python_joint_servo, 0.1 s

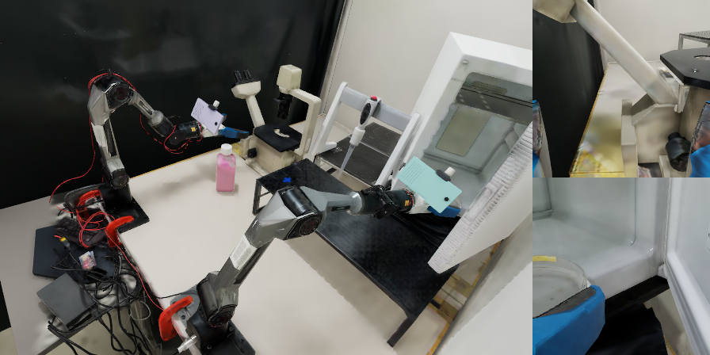R joints -17 119 -98 8 -8 131, 679 -483 320, 94 -30 -12, -31 -95 -3, 95. L joints 3 92 -32 3 -52 141, 511 297 242, 99 3 -10, 2 -100 -9, 139. Camera -225 -589 855, 59 54 -60, 73 -67 12
right.servo_j([-0.294, 2.081, -1.714, 0.144, -0.133, 2.293])
right.gripper.move(0.095)
left.servo_j([0.047, 1.610, -0.551, 0.051, -0.907, 2.469])
left.gripper.move(0.139)

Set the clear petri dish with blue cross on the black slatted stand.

right.servo_j([-0.293, 2.081, -1.728, 0.110, -0.108, 2.321])
right.gripper.move(0.060)
